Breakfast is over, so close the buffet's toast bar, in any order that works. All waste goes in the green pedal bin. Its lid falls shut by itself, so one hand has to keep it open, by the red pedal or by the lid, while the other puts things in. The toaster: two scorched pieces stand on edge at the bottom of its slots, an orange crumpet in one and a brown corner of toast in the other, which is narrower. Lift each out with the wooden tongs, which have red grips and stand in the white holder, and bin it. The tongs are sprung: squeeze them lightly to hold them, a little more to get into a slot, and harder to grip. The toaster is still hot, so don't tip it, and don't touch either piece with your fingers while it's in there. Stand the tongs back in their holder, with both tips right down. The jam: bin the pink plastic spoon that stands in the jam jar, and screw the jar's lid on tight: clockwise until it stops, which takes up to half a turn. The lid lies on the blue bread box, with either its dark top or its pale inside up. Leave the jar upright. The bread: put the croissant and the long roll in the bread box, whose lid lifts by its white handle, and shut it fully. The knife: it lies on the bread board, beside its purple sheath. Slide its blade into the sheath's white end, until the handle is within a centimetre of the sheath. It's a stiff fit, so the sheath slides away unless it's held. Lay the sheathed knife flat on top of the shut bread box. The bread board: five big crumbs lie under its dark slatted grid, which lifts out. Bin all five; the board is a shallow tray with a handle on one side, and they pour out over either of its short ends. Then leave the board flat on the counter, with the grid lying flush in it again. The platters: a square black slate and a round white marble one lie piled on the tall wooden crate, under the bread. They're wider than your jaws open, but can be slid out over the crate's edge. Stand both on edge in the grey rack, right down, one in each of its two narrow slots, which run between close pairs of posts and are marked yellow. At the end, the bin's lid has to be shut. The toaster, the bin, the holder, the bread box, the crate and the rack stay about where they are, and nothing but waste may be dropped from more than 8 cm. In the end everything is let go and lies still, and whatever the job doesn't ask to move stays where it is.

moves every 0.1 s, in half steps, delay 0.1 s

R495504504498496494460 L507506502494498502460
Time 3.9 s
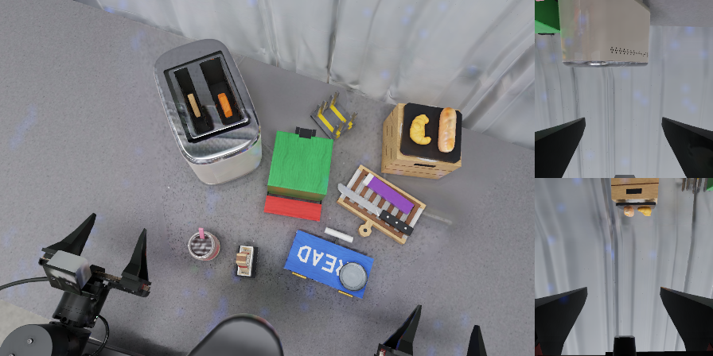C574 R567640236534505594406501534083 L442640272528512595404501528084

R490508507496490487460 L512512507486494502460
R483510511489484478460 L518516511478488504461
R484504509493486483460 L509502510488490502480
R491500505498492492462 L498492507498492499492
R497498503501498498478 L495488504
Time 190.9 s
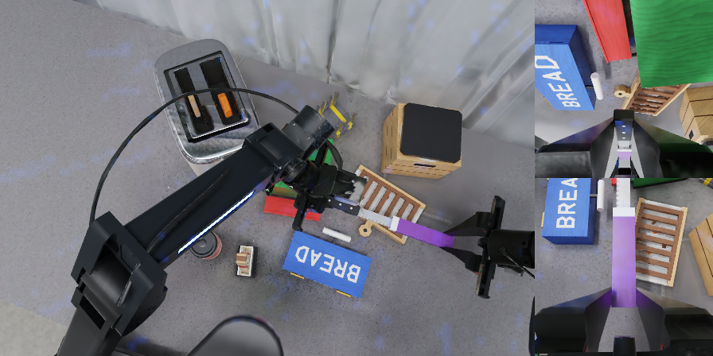C574 R583670265452586516535501594027 L534671284555581478535501594020

L550498485
L538498489
L529496491
L525496493
L523498493
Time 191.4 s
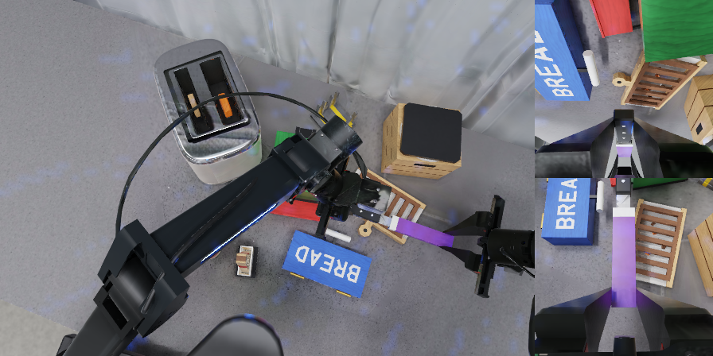C574 R583670265452586517535501594027 L543671281555581479535501594020

L521498494
L514498498
L513498496
L515498495
L519498494
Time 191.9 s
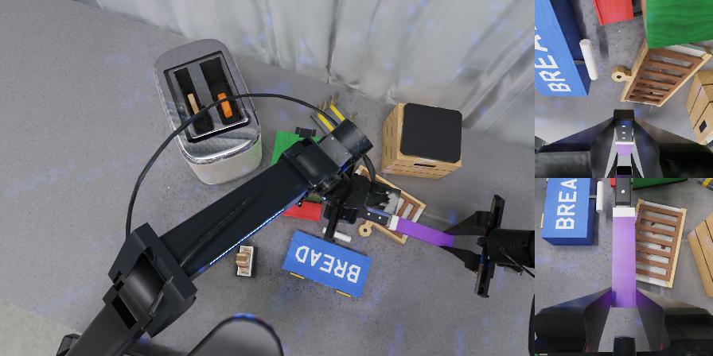C574 R583670266452586517535501594027 L546671279555581479535501594020

L515498495
L510498499
L508498500
L508498500
L508498498
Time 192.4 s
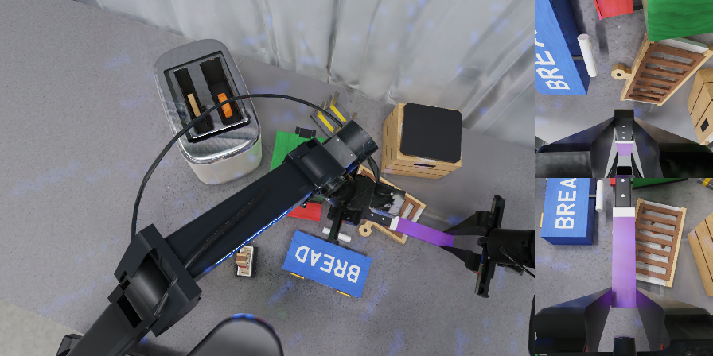C574 R583670266452586517535501594027 L547671279555581478535501594020

L508498498
L508498500
L508498500
L508498498
L508498498
L508498500
L508498500
L508498500
L508498500
L508498500502500499516
L508498498503500497516
L492480502501500498512
R508500500 L470466513
R510502499 L461452518
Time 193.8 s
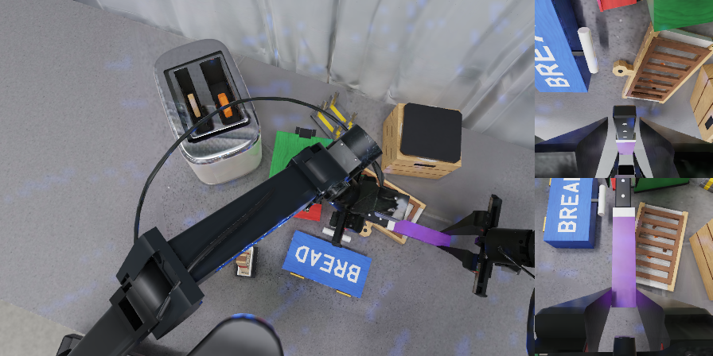C574 R582669266451586516534502594027 L548670278555580479535501594034

R508502500 L461456516
R492506486 L475476506
R476512469 L485492500
R465512458 L489498499
R460512458505502494490 L492498500
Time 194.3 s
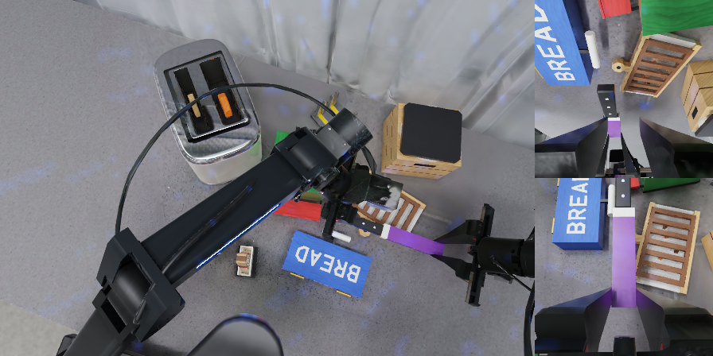C574 R578672261450585515534504594027 L544663280556580479534500594034

R463514459505502494490 L492498500
R461514461505502494490 L492496500
R457514461505502494490 L492498500
R455512461505500494490 L492498500
R456512480505502494490 L492496502
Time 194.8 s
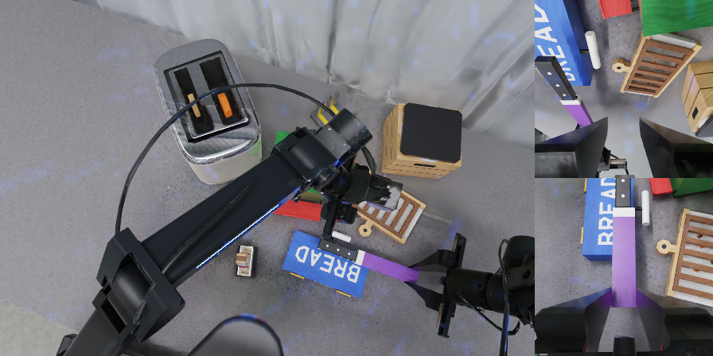C574 R566675248451586515535503594027 L544663280556580479534500594034

R459510496505502494490 L492496502
R466506504505502494490 L494496502
R472504504 L494496502
R480504504 L492496502
R491502505 L492496502
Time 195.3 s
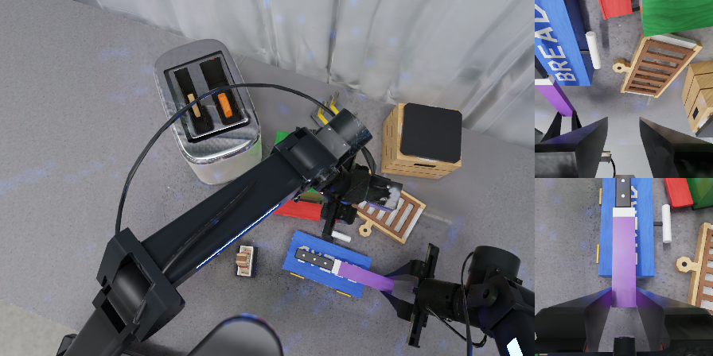C574 R555678245452587515534502594027 L544663280556580479535501594034

R495502510 L494496502
R495502512 L494496502
R493502512 L494496502
R493504512 L492496502
R491504513 L492498502
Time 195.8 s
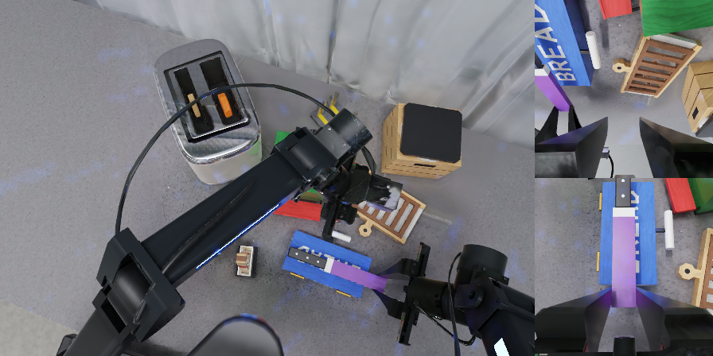C574 R552679246453587516535502594027 L544663280556580479535501594034

R493504512 L494496502
R498502509 L494496502
R504502505 L494496502
R506500505 L494496502
R504500505 L494496502
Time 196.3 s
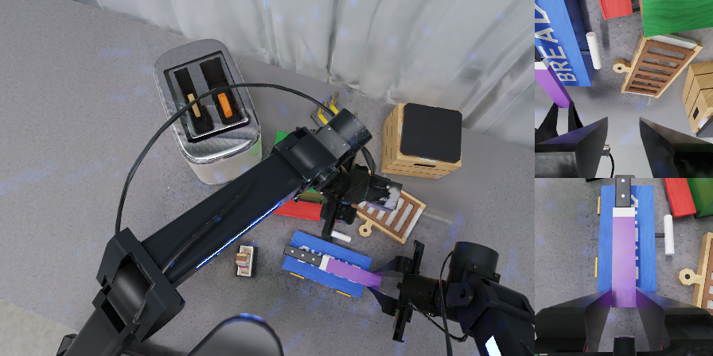C574 R550680247453587516535502594027 L544663280556580479535501594034

R506500505 L494496502
R506500505 L496498501
R506498505 L496500501
R506498505 L496500501
R506500505 L496500501
R506500505 L496500501
R506498505
R506498505
R506500505
R506500505
R506498505
R506498505
R506498505
R506498505
R506498505
R506500505
R503500503
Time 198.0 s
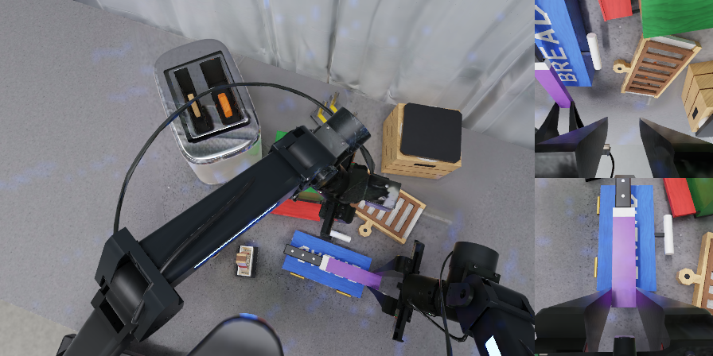C574 R551680248453587517535501594027 L543663280556580479535501594034

hold
hold
hold
R502510501
R501520502500504500490
R500526500
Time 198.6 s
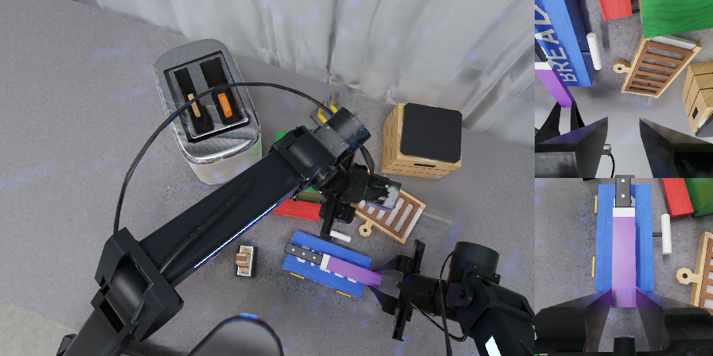C574 R551680248454587518536500593027 L543663280556580479535501594034

R500522500
R501512502
R501512502
R500516500
R499518498
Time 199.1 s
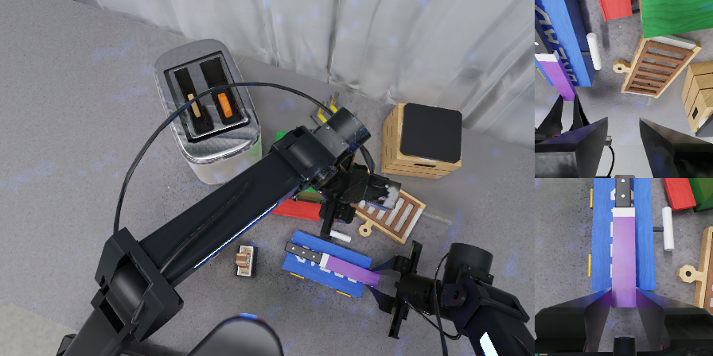C574 R551684248454587518537500593027 L543663280556580479535501594034

R499518498
R500512500
R500506500
hold
R500502500502500499517
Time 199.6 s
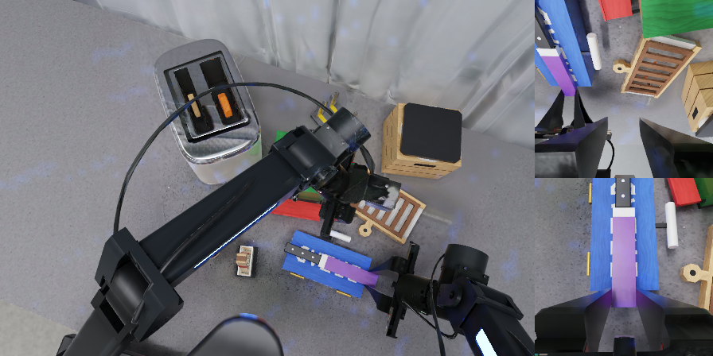C574 R551687248454587518537500593027 L543663280556580479535501594034

R500502500502500499517
R502502499500500500515
hold
hold
R501502498
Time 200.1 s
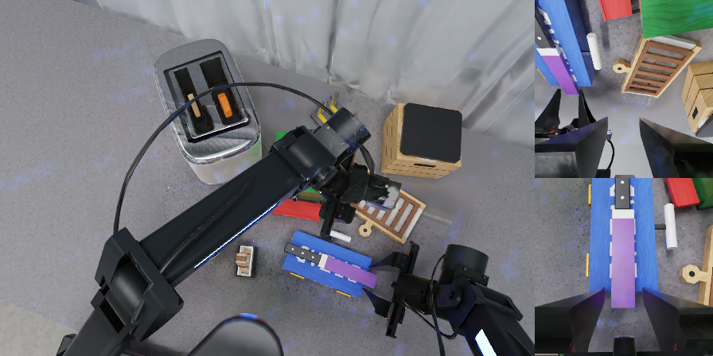C574 R551687248453586519537500593043 L543663280556580479535501594034

hold
hold
R501502498
R501502498
R501502498
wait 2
R499480498 L483500499
R499460496 L468500497
R501450504503492495500 L447498497
R503452510503484489500 L436498496
R502468508501484489500 L456498499
R503480512504480486500 L456498500
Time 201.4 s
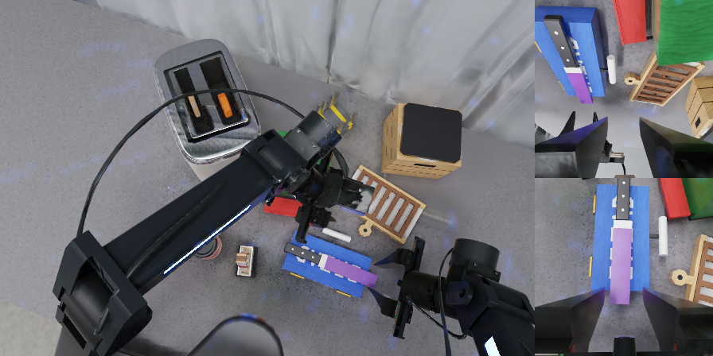C574 R551678249456588517532497595043 L532663279555581478534502594034

R507488517505474482500 L443500496
R510490528508468477500 L446498495
R513496530507466475500 L461496501
R514502531507466475476 L483498499
R515506535507468475476
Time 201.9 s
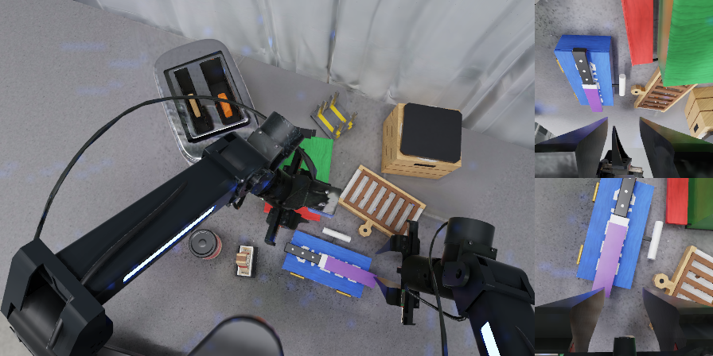C574 R553676255467593513510490599038 L520663278555580479534502594034

R516508539507468475487
R518508540509466474500
R519510542509466474500
R519510544508466472500
R518512547508466472500
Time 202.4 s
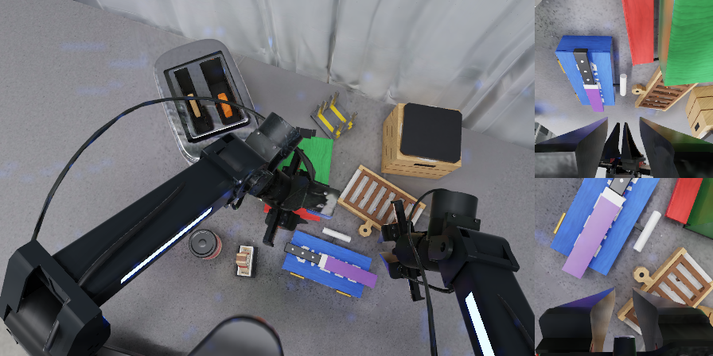C574 R556678263482598511482486597020 L520663278556580479535501594034

R521510548511466474500
R521510548511466474500
R521510548509466474500
R519512549509466474500
R519512549511466474500
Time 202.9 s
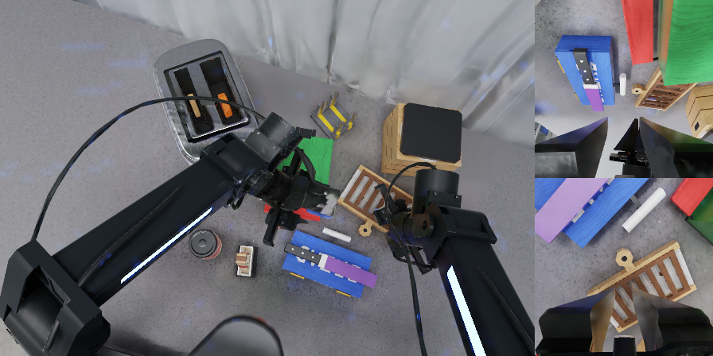C574 R560680273497599514455487588020 L520663278556580479535501594034

R518512547510466472500
R518512547510466472500
R517516543511466474500
R515518537510470476500
R510512528508478483500
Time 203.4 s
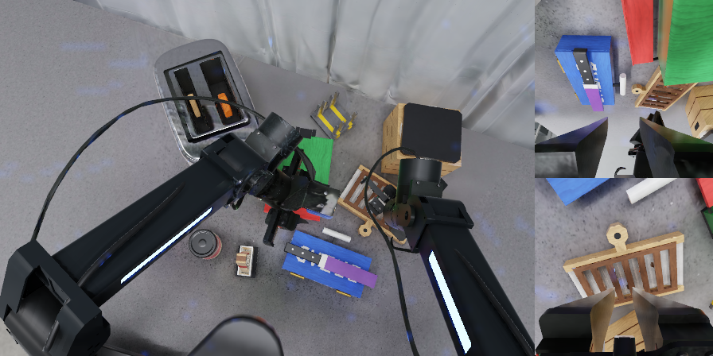C574 R563684282512597521432493573020 L520663278556580479535501594034

R509512522506482486500
R508512521507484488500
R508514519507484488500
R506512519507486488500
R505508517505490490500
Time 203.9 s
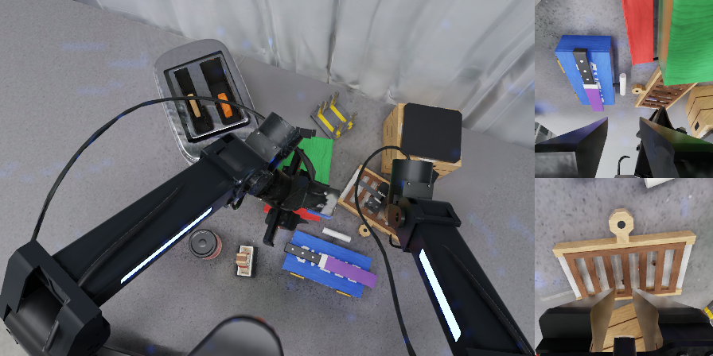C574 R565687285518595526422498563020 L520663278556580479535501594034

R505508517505490490500
R505510515505488490500
R504508513504490493500
R503502512503494497500
R503500510
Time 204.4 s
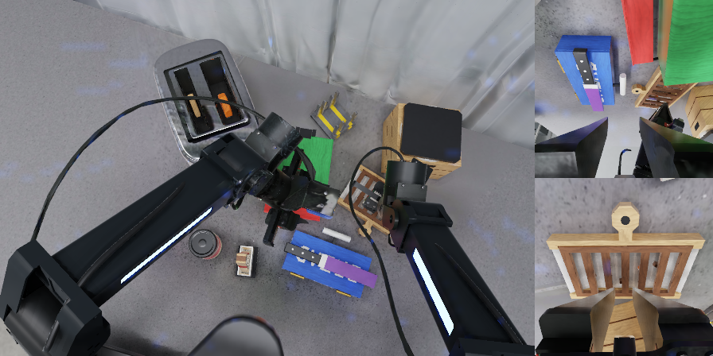C574 R565690287521594528418501557020 L520663278556580479535501594034

R503500510
R503498510
R503498510
R502498508
R502498508
R502498508
R502500508
R502500508
R502500506
R501500504
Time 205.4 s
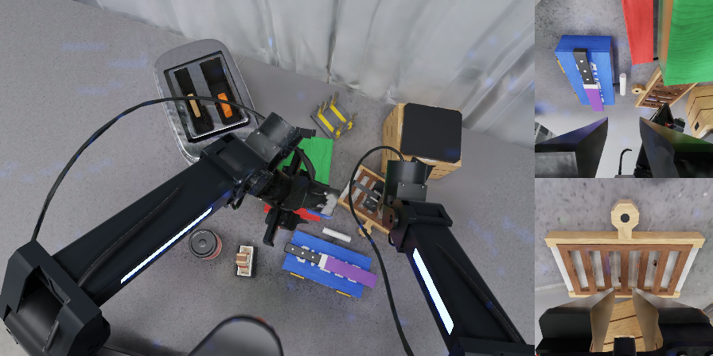C574 R565689287521593529417501556020 L520663278556580479535501594034

R501500504
hold
hold
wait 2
R502512499
R502522499499502498500
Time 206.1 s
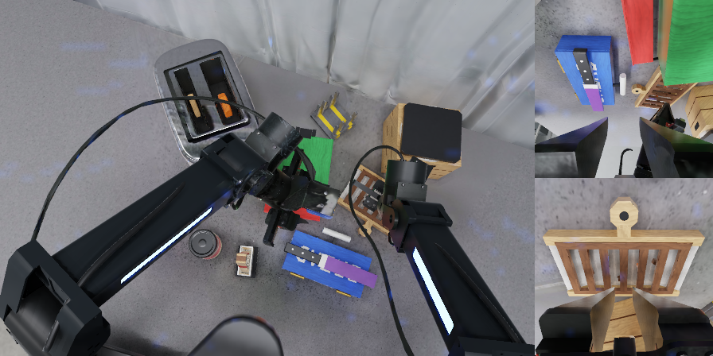C574 R565690288521593530417501556020 L520663278556580479535501594034

R500522500
R500516500
R498514501
R498516501
R498516501
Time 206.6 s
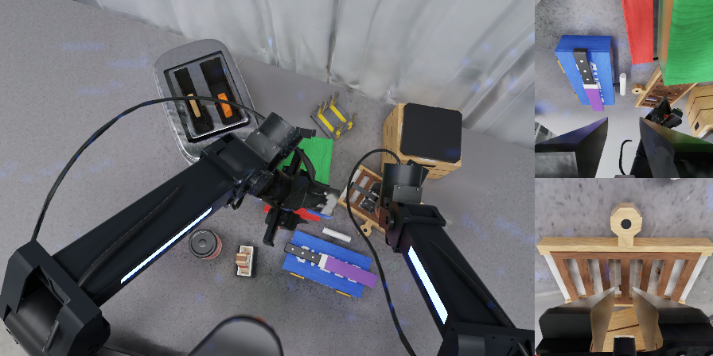C574 R566694287522593530417502556020 L520663278556580479535501594034

R498514501
R498512501
R498506501
hold
R498500501502500499481
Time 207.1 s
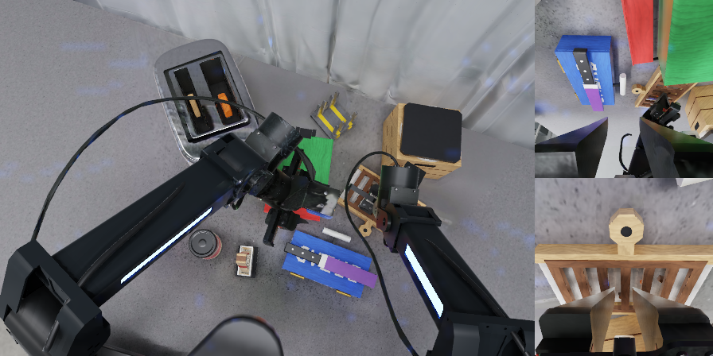C574 R566697287522593530417502556020 L520663278556580479535501594034

R498500501502500499481
R498500501500500500491
R498498501500500500491
R498498501500500500491
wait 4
R498480501
R500460500
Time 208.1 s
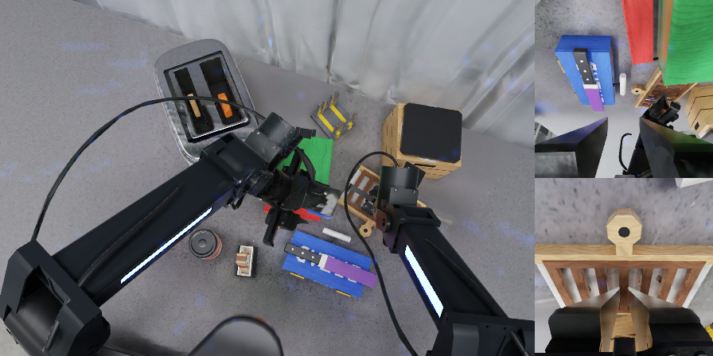C574 R566697287522593530417502556009 L520663278556580479535501594034

R510444485
R522438468
R537458449
R544474443
R541484448
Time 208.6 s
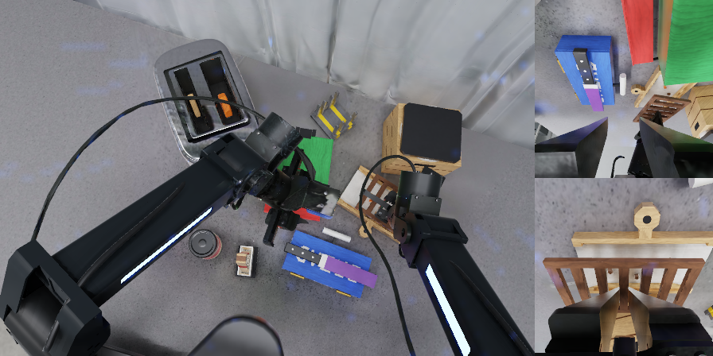C574 R570686280523593529418502557009 L520663278556580479535501594034

R549486462502496501491
R560490470504494501491
R561494473502494501491
R563496481
R566496489
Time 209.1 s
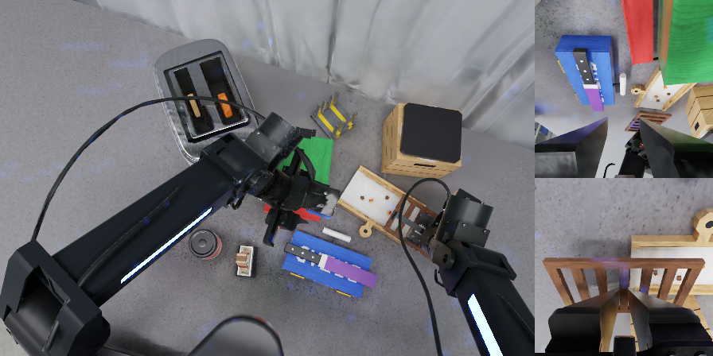C574 R584685270522593528418502557009 L520663278556580479535501594034

R566498491
R567506501
R567514507504498501491
R565516510
R557522516
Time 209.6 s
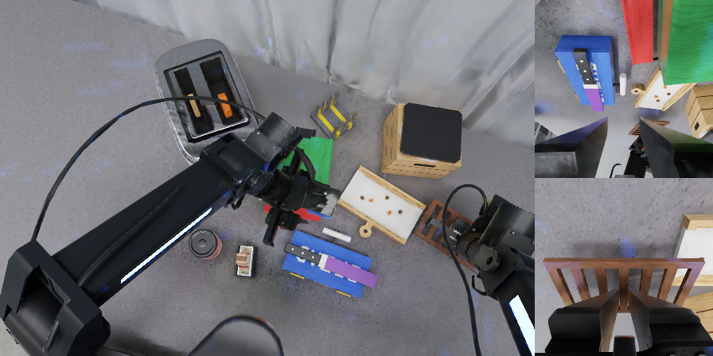C574 R601687268522593529418502557009 L520663278556580479535501594034

R548526521
R539526520
R525516515
R514516512
R507520510
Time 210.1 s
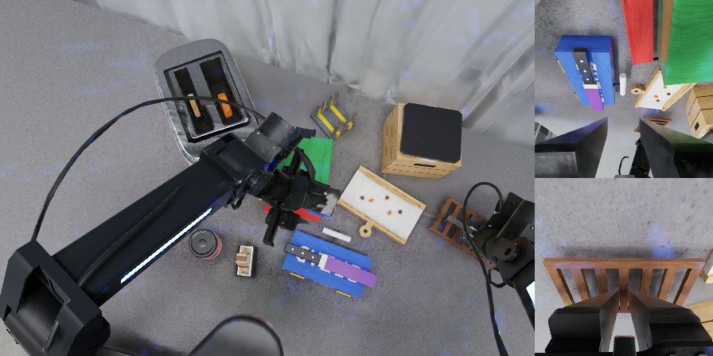C574 R611693271522593529418502557009 L520663278556580479535501594034

R506522507
R506518507502500501491
R505510509
R502510508
R502512506
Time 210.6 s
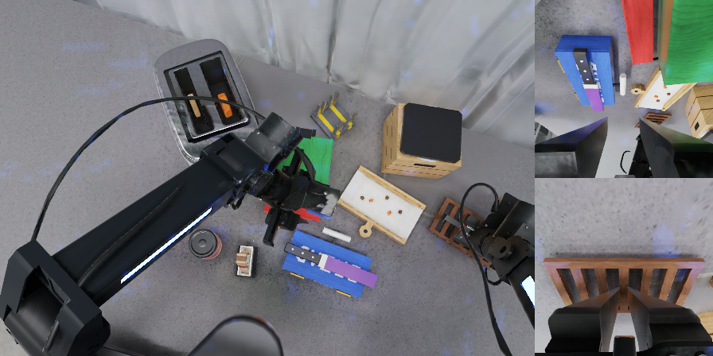C574 R612697271522593529418502557010 L520663278556580479535501594034

R501514504
R499514504
R499510504
R499504502
R499502502502500501514
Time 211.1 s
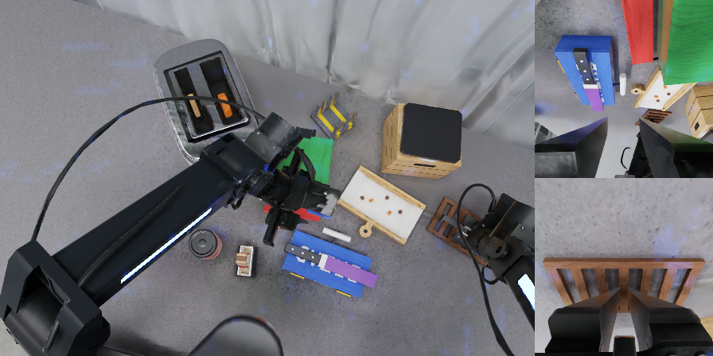C574 R612700271522593529418502557010 L520663278556580479535501594034

R499502502502500501510
R499502502502500501507
hold
hold
hold
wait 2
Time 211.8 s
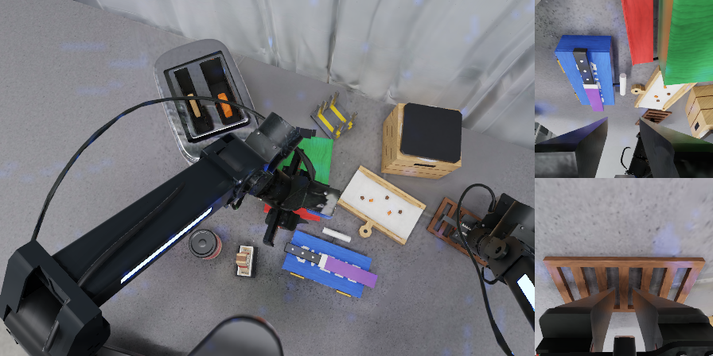C574 R612700272523593530418502557019 L520663278556580479535501594034

hold
hold
hold
hold
R500478500 L495492506507506504467
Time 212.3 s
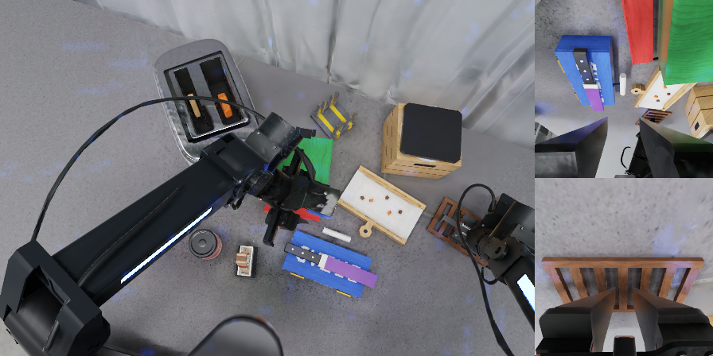C574 R612700272522593530418501557019 L520663278556580479535501594034

R498458501 L488484510513510509467
R490444501502486501500 L476482518519516515481
R485440505506474500500 L463482522525520520500
R474454504509464502500 L456498519529524521500
R467466501509460502500 L449514519531526520500
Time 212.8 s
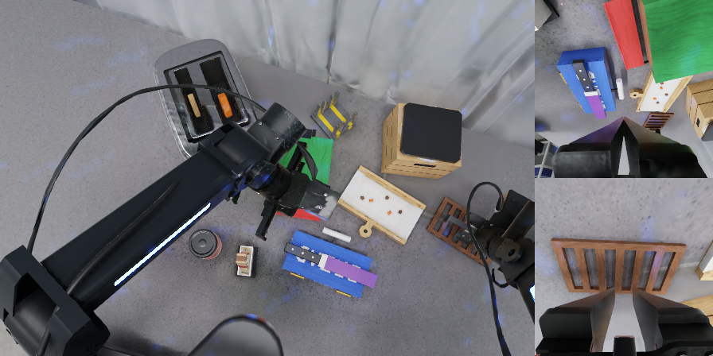C574 R610691272518592534413499549019 L516659280548586483545492589000

R461476503509458502500 L455526518534524515500
R459478508510458499500 L461532516536524510500
R457480509510458499508 L470538517539524505500
R453482510513456500508 L476542518540524503500
R450484509513456500500 L480556518540524503500
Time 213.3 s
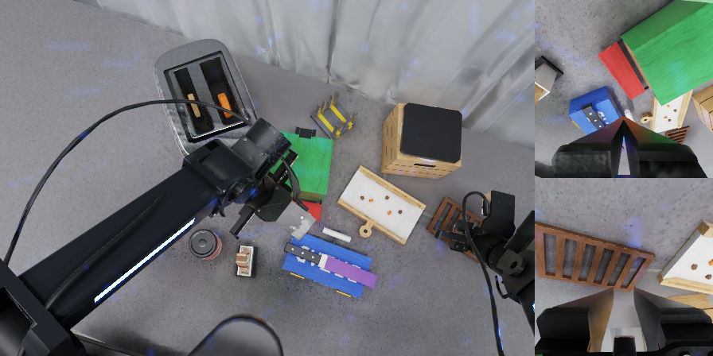C574 R601687272504590543402495521024 L507666282539592498563475574000

R448486509513456500500 L482566518540524503500
R465488510508470500500 L492542515528516502500
R467488508508472500500 L494540514525514501500
R462490505508468500500 L492554515527516500500
R464490505509472502500 L490552509521514502500
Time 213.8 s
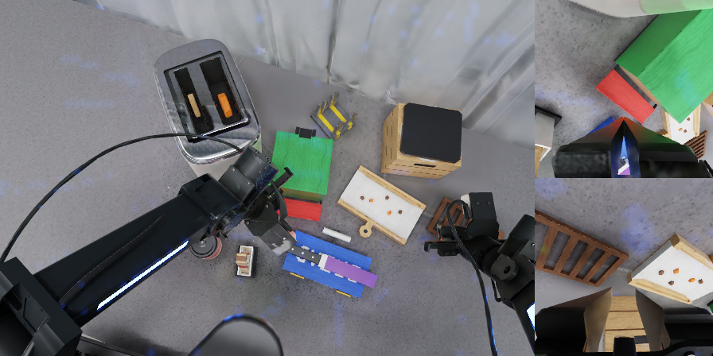C574 R593686273492587549400493495027 L503679284539591513573461556000

R458490506509468502500 L495538512519510501500
R451488504511464501500 L495534512519508501500
R443488504511458503500 L494526508513506502500
R441488505511456503500 L497512505507502502500
R443490504511456503500 L499502504
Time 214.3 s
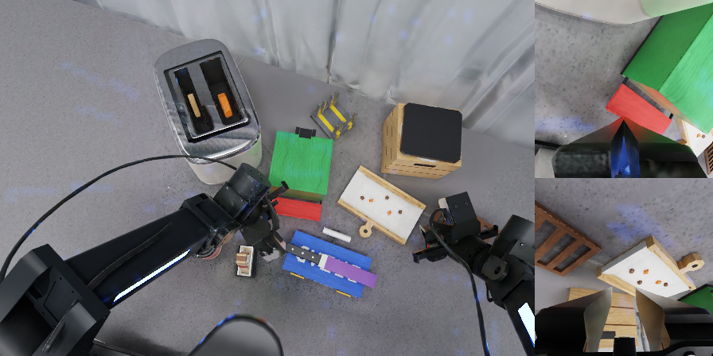C574 R583685274478584550405493470027 L502687285540589520577455544000

R443492504511456503500 L497504503
R445496504511456503500 L495504504
R447498503511456503500 L494504502
R449502505511456503500 L496504501
R453504504509460503500 L496504501
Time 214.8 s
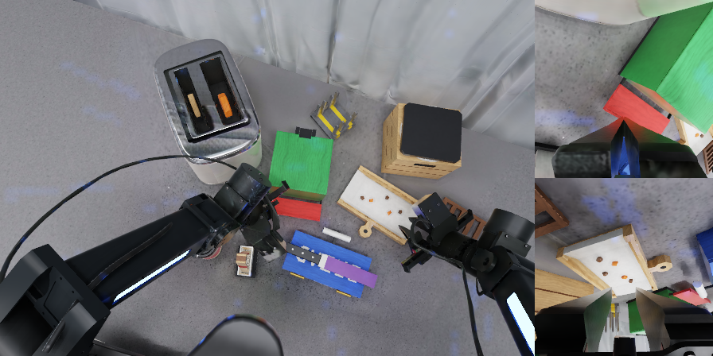C574 R572685275461580547420496441027 L502687285541589521577454544000

R463502501507472504500 L497504503
R471502500507476504500 L497504503
R475504501506478505500 L497504503
R475506501506480505500 L497504503
R475502501506482505500 L497504503
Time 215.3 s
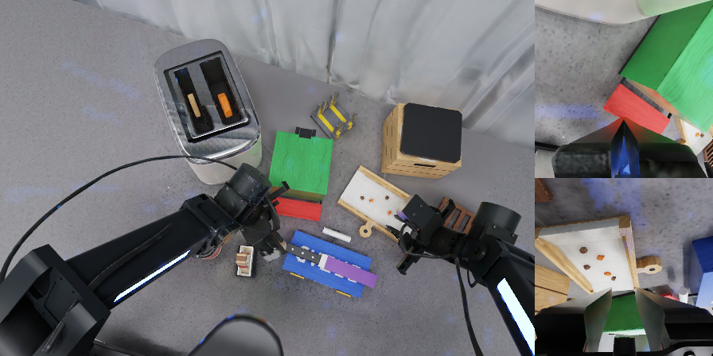C574 R566687276452577542433499426027 L502687285541589521577454544000

R480500502503486503500 L496502501
R480500502503486503500
R479502500503484503500
R481502499504486505500
R485498498502492506500
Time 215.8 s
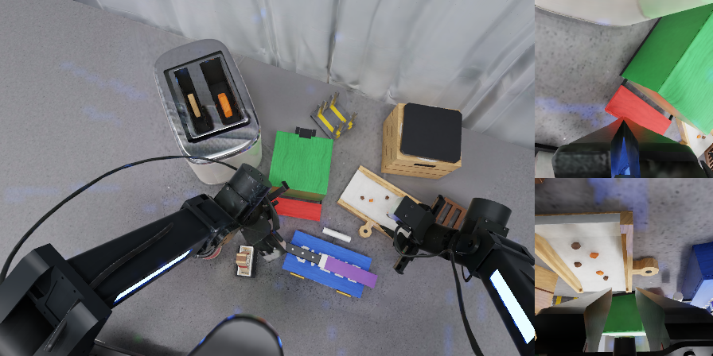C574 R563689277448576539441501419027 L502687285540589521578455544000

R489494497501496504500
R491494498
R491494498
R491494498
R491494498
R491494498
R491492498
R491492498
R494494500
R494494500
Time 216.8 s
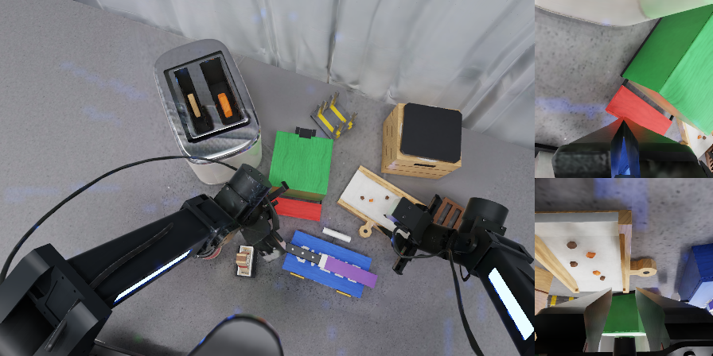C574 R563690277447576538442500418027 L502687285540589521578455544000

R494494500
R494494500
R494494500
R494494500
R496494499
R498496501
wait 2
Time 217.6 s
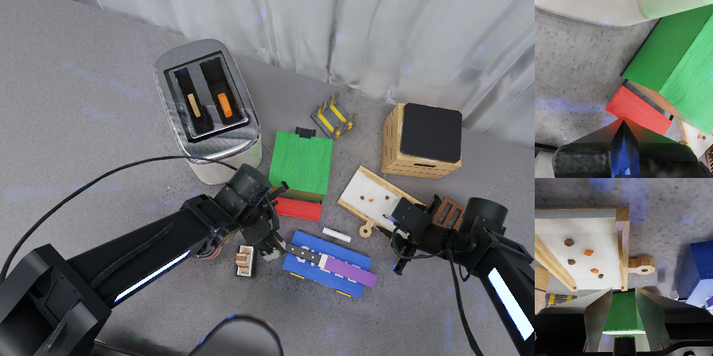C574 R562689277446575538443500418027 L502687285540589521578455544000

hold
R496512501 L500518500
R492526502500498500500 L500536500
R492534502 L500542500
R492532502 L498536499
R495528504 L498528501
R495528506 L498530499
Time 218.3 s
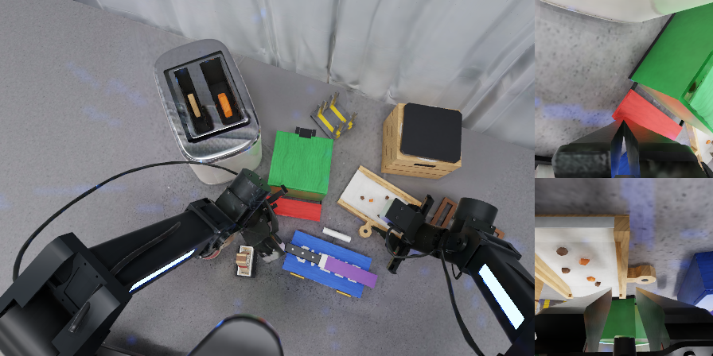C574 R560694277445575537444500417027 L502693285540589522577455544000

R497520503 L495524497
R498516501 L494522495
R498516501 L492522494
R498520499 L492526494
R499520498 L492522494
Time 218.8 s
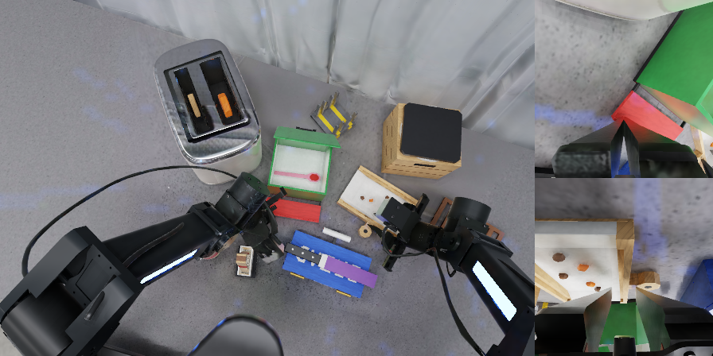C574 R559696278444574538444501417027 L502696284541588523577453543000

R501520496 L492522494
R502520493494500495500 L489524493
R502520493494500495500 L489528493
R504520493494500495473 L489528493
R504520493494502495473 L489526491495500506500
